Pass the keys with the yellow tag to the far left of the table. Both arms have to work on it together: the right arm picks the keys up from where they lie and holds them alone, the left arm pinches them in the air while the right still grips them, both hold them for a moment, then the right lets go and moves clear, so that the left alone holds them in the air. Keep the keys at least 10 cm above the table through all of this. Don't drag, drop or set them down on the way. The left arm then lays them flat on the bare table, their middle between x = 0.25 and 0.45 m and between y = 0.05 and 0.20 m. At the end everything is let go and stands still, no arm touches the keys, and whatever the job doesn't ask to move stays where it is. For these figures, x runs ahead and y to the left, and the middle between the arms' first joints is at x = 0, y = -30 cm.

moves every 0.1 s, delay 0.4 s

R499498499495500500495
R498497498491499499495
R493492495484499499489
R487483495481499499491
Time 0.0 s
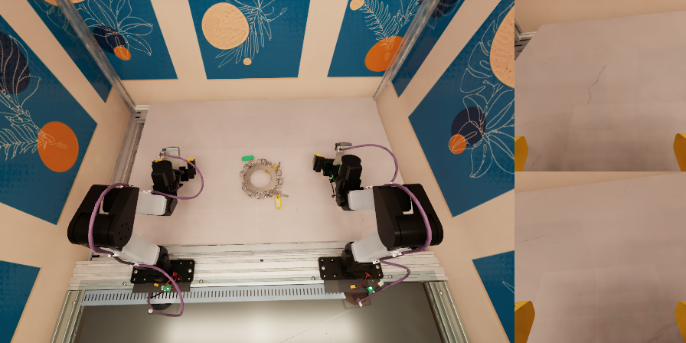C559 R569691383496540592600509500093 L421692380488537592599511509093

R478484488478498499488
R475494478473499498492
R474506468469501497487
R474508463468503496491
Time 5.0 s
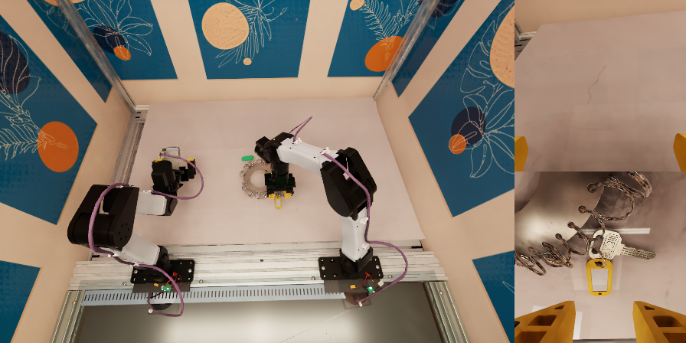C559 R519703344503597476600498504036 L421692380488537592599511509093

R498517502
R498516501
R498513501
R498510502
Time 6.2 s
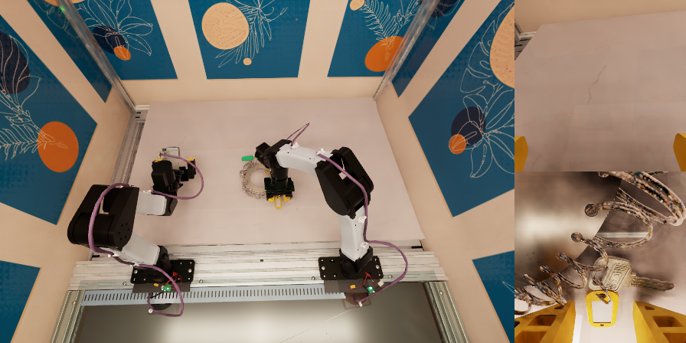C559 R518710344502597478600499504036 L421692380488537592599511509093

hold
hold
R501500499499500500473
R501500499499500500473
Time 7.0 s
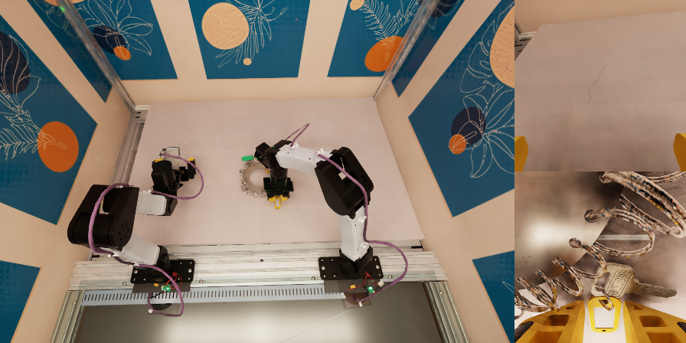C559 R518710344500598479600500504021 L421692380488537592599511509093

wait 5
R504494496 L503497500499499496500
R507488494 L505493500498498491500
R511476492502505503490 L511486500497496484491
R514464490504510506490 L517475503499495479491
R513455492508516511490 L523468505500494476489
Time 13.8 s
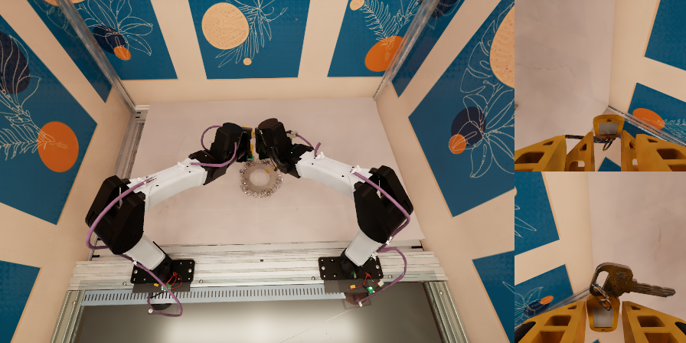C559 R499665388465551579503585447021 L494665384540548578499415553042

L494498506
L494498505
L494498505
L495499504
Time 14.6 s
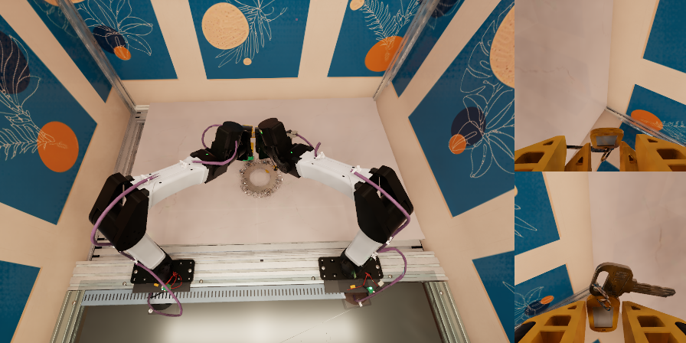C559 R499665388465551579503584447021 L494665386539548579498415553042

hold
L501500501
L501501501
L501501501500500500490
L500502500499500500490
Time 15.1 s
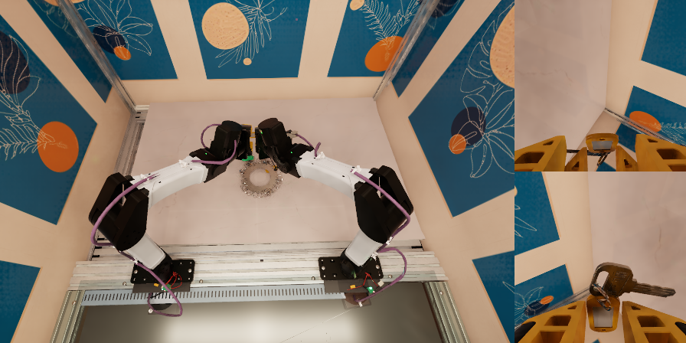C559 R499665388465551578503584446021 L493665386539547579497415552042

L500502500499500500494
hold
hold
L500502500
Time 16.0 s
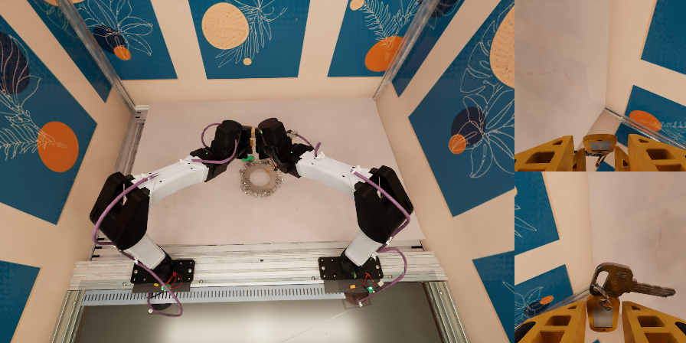C559 R500665388465551579503584447021 L494665387540547579498415552027

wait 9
R499500500500499500520
R499500500500499500520
R499501500500499500515
L501502497
L502502497
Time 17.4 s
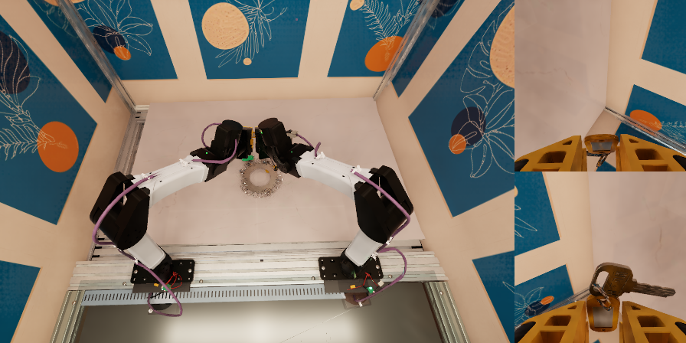C559 R500665388465551579503584447023 L494665387540547579498415552021

L502501497
R509497496 L502500498
R519494492 L502500498
R531491487 L501500498
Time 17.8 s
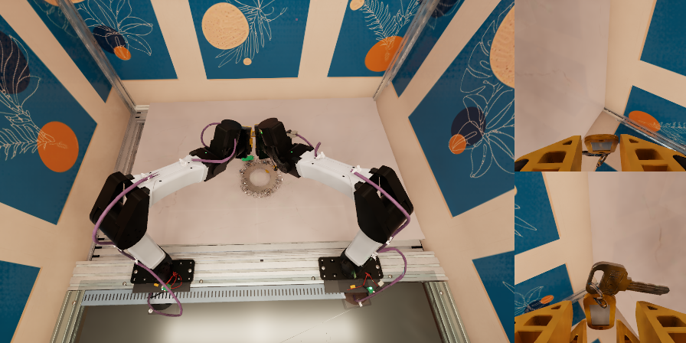C559 R499665388464551578503584446040 L493665387540547579497415552021

R543494486 L501500499
R546500487498501497500
R544506488497500496500
R538510488496499496500
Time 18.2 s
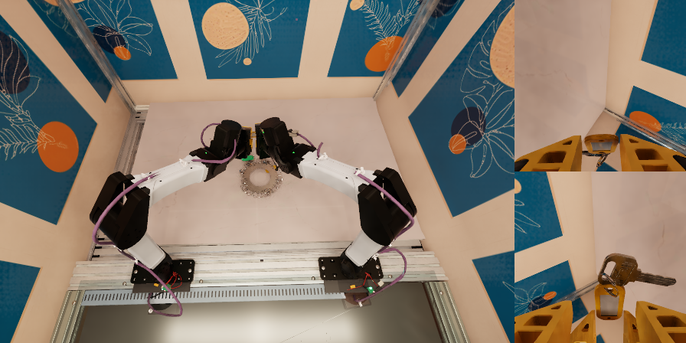C559 R502661386462548579501586448040 L493665387540547579497415552021

R533512489495498496500
R527512490495498496500
R519514492495498497500
R515516492495498497500
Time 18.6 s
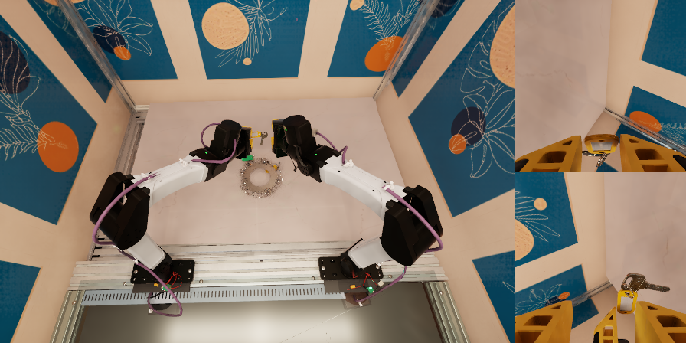C559 R515655384464546581499587450040 L493665387540547579497415552021

R514517493495498497500
R514516493495499497500
R514514494496499497500
R512514494496499497500
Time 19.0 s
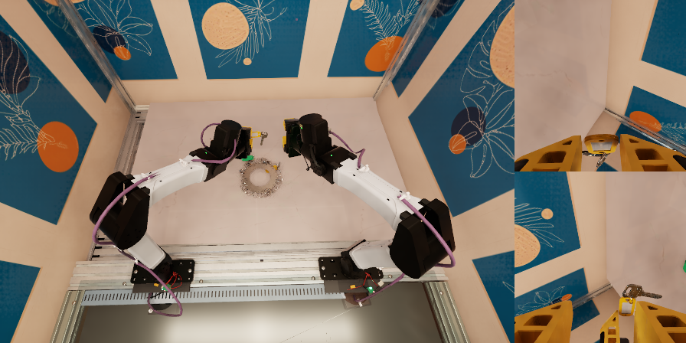C559 R523653383463546581500587450040 L493665387540547579497415552021

R512515494496499497500
R512516494496499497500
R511516495496499497500
R508516495496499497500
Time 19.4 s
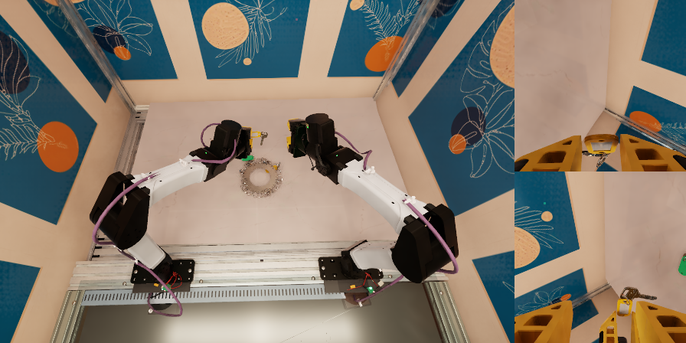C559 R526652382463547580500586450040 L493665387540547579497415552021

R505516496496499498500
R504516496496500498500
R504516496496500498500
R504516496496500498500
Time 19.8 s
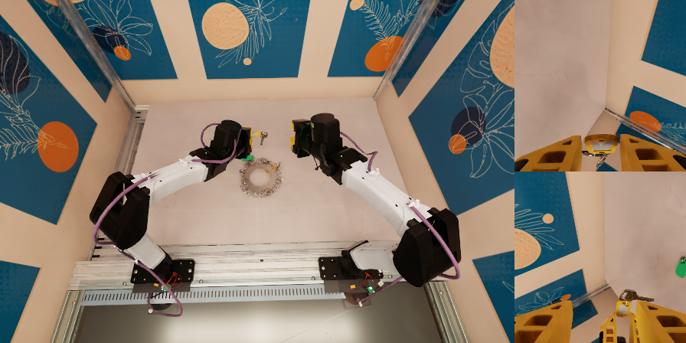C559 R529652382463547580501586450040 L493665387540547579497415552021

R504513497497500498500
R502508498
R501503500
hold
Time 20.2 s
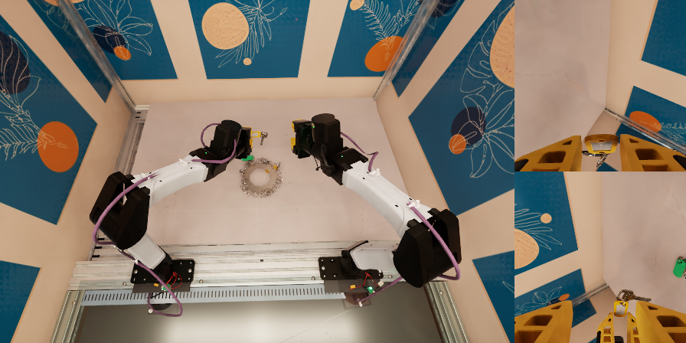C559 R529653381463548579501586449040 L493665387540547579497415552021

hold
hold
L489500499498500504490
L479500499496499509490
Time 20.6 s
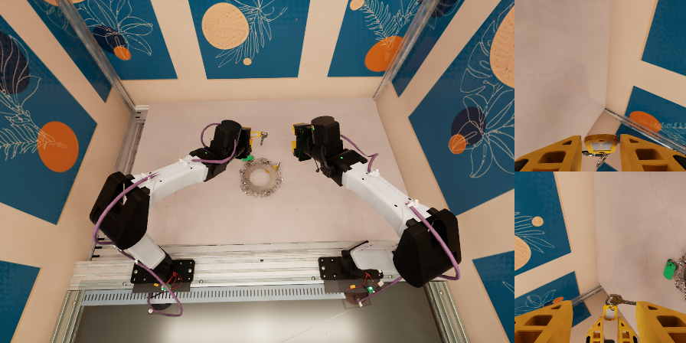C559 R530656380463550578503585447040 L493665387540547579497415552021

L466500497493500513490
L455494497492499516490
L457486497494500514490
L458483494493501513490
L457488491491502514490
L457493490490502514490
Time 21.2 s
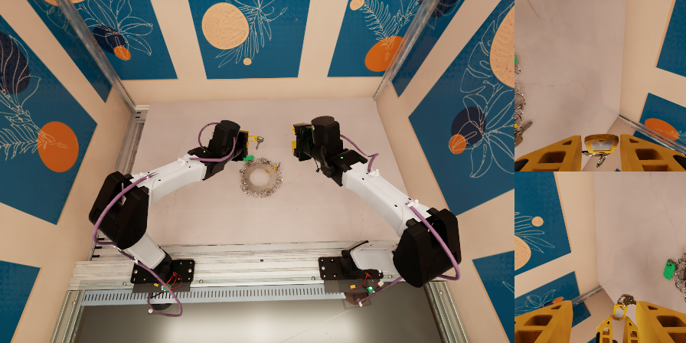C559 R530656380463550578503585447040 L488670387535556575506419558021

L455495488489502513490
L455495486488503513490
L455494486488503512490
L454494485487504511490
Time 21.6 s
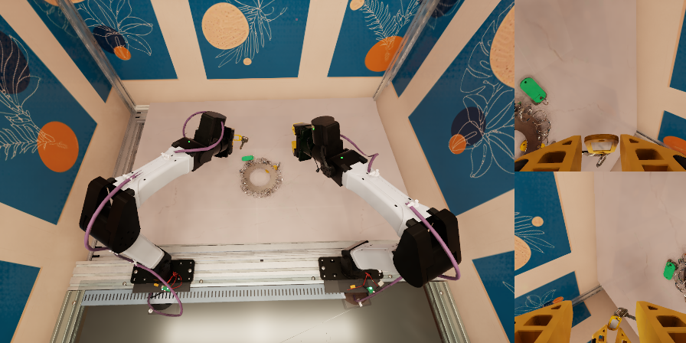C559 R530656380463550578503585447040 L474668387526566571516425564021

L453495483486504510490
L453497481485505510490
L468497483489504507490
L469501482487505506490
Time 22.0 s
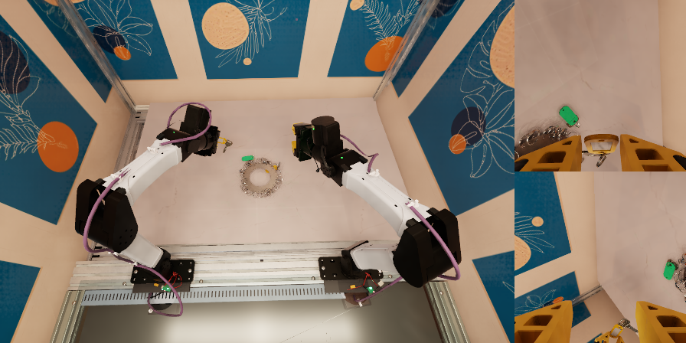C559 R530656380463550578503585447040 L460669385517577562525436573021

L467504482485505505490
L458504483484505505490
L467507486486503505490
L470515483483505504490
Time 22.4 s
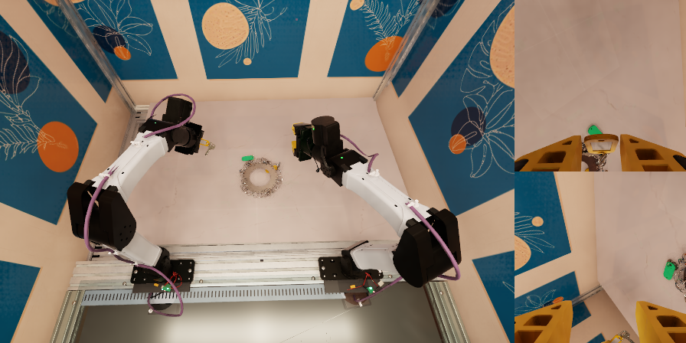C559 R530656380463550578503585447040 L447669383511585552532447579021

L470519481481506502490
L463518481479506502490
L469514483483503501490
L472516481483504500490
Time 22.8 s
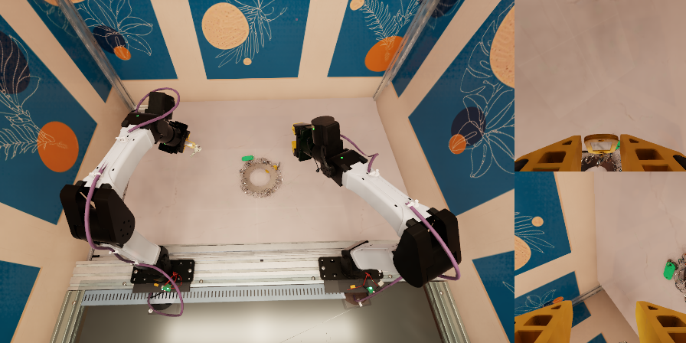C559 R530656380463550578503585447040 L435668381508589544536456583021

L472518479481506498490
L466520479479506497490
L473517482483504497490
L476519478482504495490
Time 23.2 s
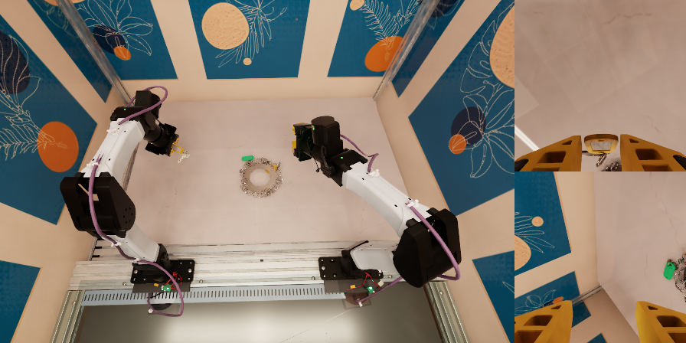C559 R530656380463550578503585447040 L424671378507595531539469587021

L478520477481505493490
L474523479480505492490
L470530477478504489490
L473533474478504487490
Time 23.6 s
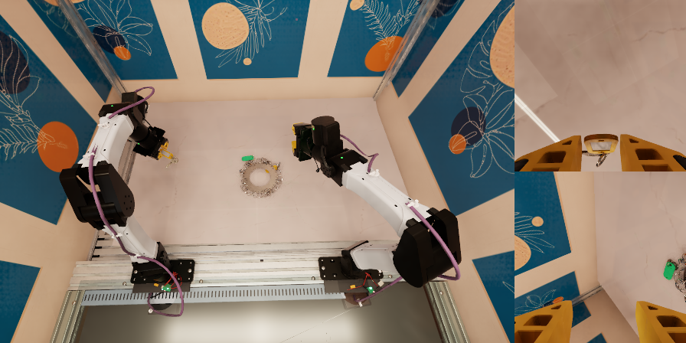C559 R530656380463550578503585447040 L413676376508598519541479589021

L481529475480504486490
L486531475481504484490
L490532477482504482490
L493531478482503482490
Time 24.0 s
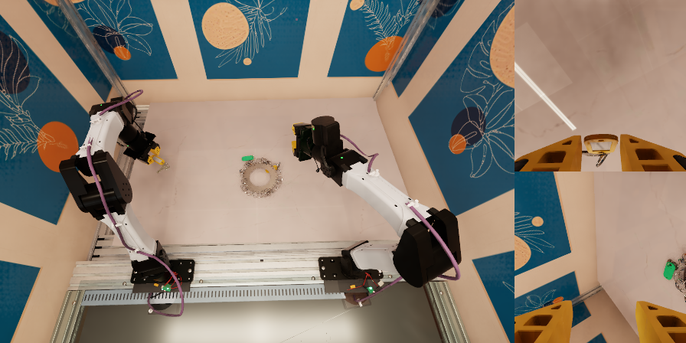C559 R530656380463550578503585447040 L403683374514599505543489590021

L498529479485502485490
L503523481488501488490
L506517482490500490490
L506516483491500492490
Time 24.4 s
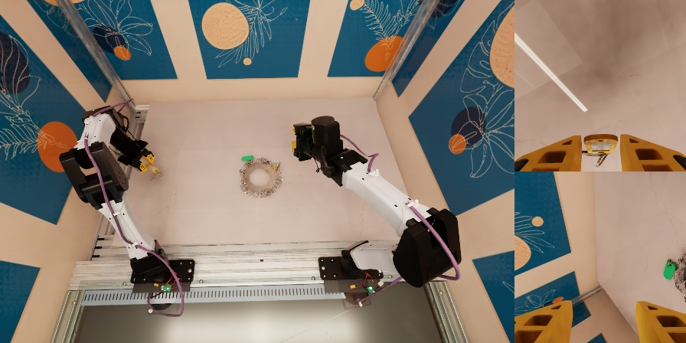C559 R530656380463550578503585447040 L395694371525596492545495589021

L505518483490499492490
L505516484491498493490
L506517484491498494490
L506516485492498494490
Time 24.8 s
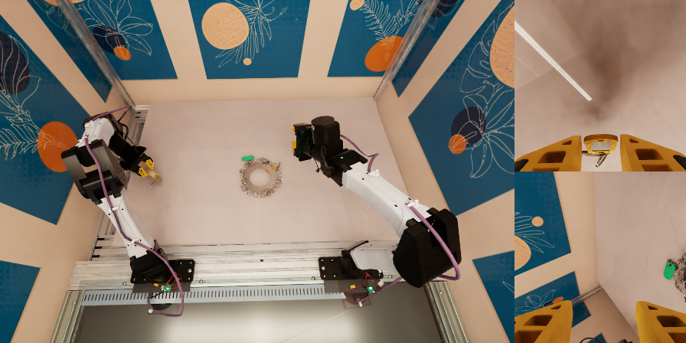C559 R530656380463550578503585447040 L393701370532594487547496588021

L506517486492498494490
L506518486492498495490
L506518486492498495490
L506515485492498495490
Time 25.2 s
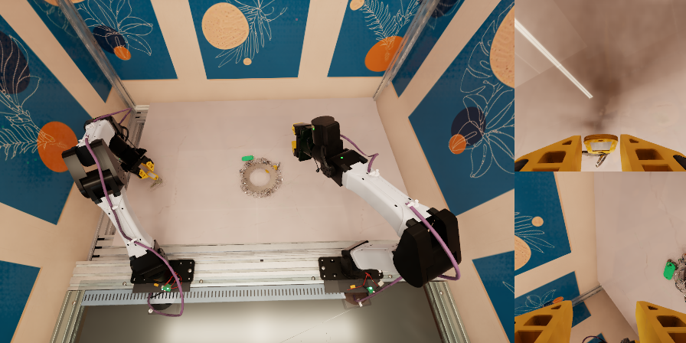C559 R530656380463550578503585447040 L393703369533593486547497588021

L505512486492498495490
L506510485492498495490
L506510485491498494490
L506510484491498494490
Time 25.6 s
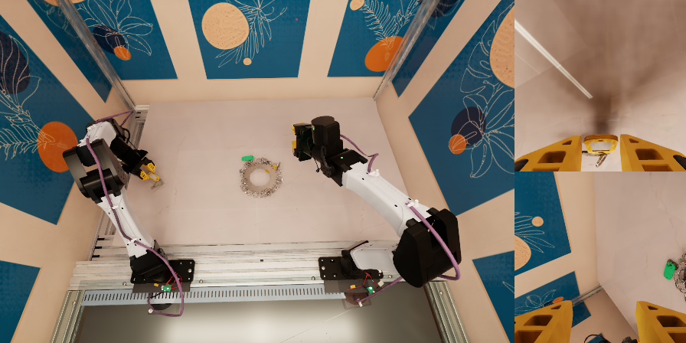C559 R530656380463550578503585447040 L393706369533593486547497588021

L506510484491498494490
L506506485492498495490
L505503487493499497490
L505503489494500498490
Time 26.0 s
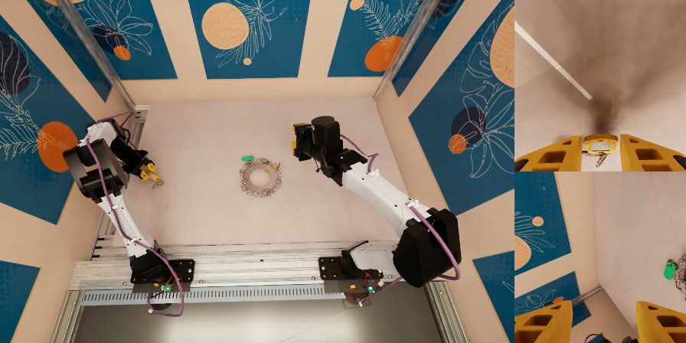C559 R530656381463550578503585447040 L393706370533593486547496588021

L503502492496500499490
L501501495
hold
hold
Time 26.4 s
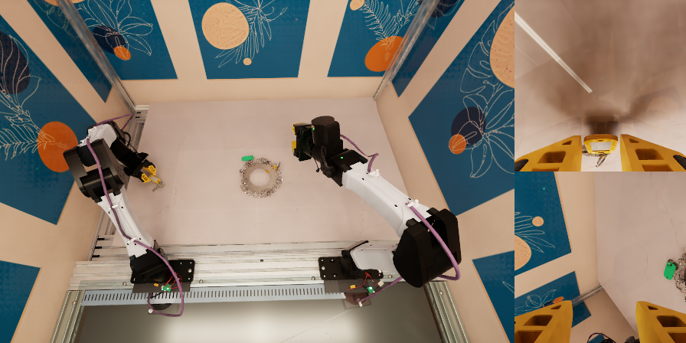C559 R530656381463550578503585447040 L394708367538591482546499589021

hold
hold
L499499501500500501514
L499499501500500501511
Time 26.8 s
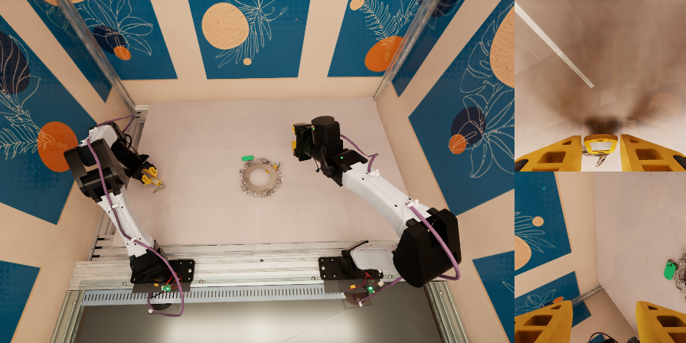C559 R530656381463550578503585447040 L394708366539590480545500589021

L500499501500500501508
hold
L501499502
L501499502
L501491501
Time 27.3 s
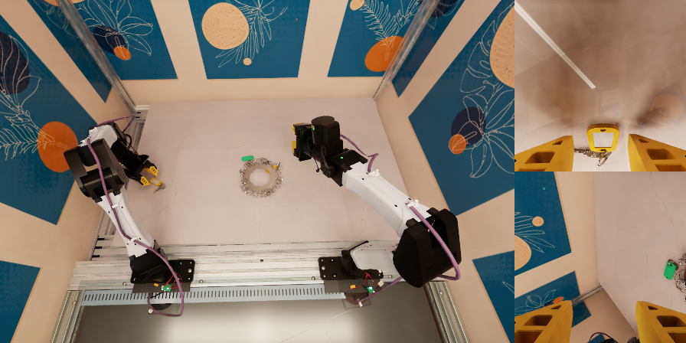C559 R530656381463550578503585447040 L394709365538590480546501589032

L501483501
L502466499502500503500
L503450499505500508500
L503439499509500513507
L505430499513500518507
L506442498512500517508
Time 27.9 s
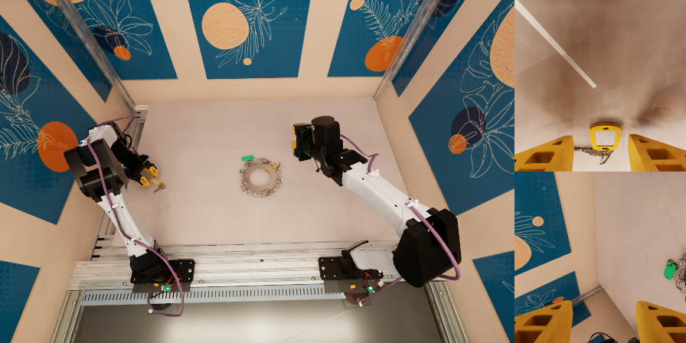C559 R530656381463550578503585447040 L394708365538590479546502589032

L504461496509499515500
L500480497505498510500
L498490500504498507500
L497489504506499506500
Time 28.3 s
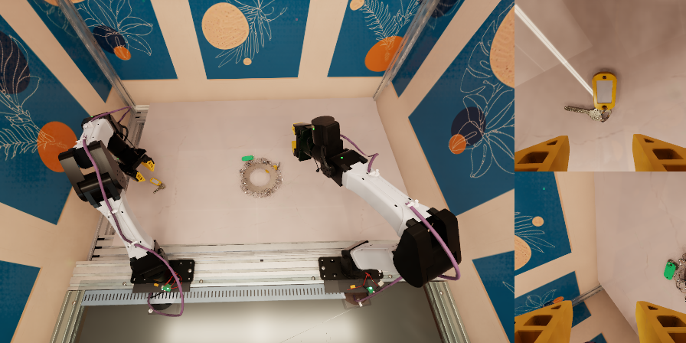C559 R530656381463550578503585447040 L395695365528595484546501589039

L497488506507500505500
L498487508507500504500
L498486509508500504500
L498487508508500504500
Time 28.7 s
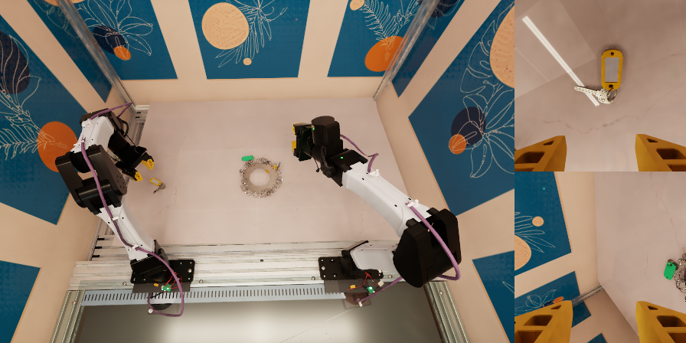C559 R530656381463550578503585447040 L396690362522596485545504589042

L498490507506500503500
L499496504503500502500
L499502502
L500504501
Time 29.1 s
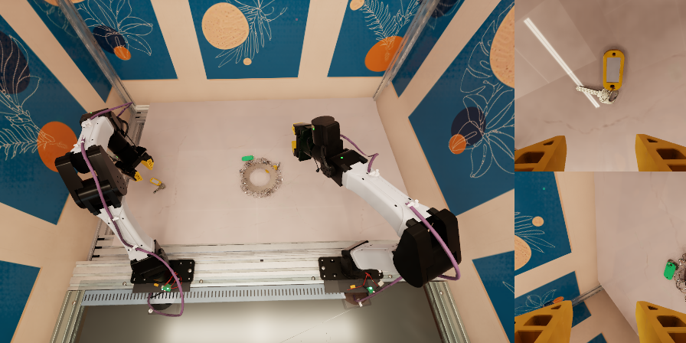C559 R530656381463550578503585447040 L396689362520597486545503589042

L500503501
L500503500
L500503500
L500503500
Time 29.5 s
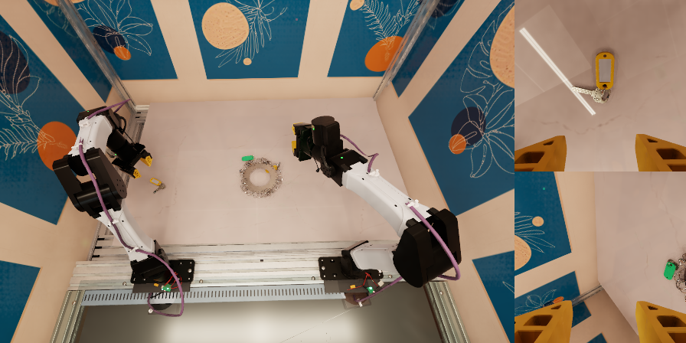C559 R530656381463550578503585447040 L396686364517598491545500589042

L500503500
L500503500
L500503500
L500503500
L500503500
L500503500
L500502500
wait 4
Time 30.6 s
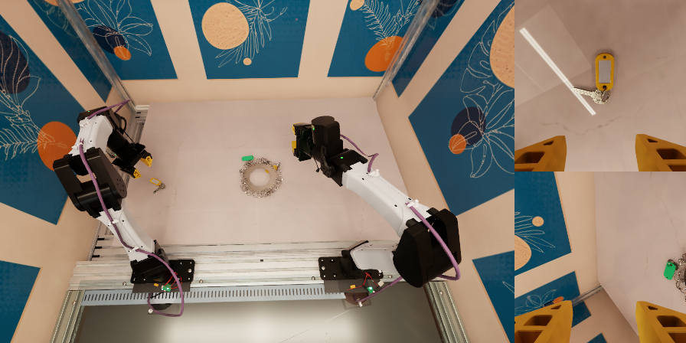C559 R530656381463550578503585447040 L396687364517598491545501589042

hold
hold
hold
hold
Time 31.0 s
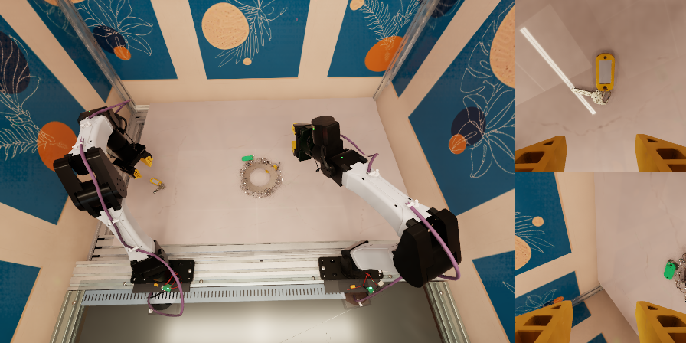C559 R530656381463550578503585447040 L396687364517598490545501589042

done
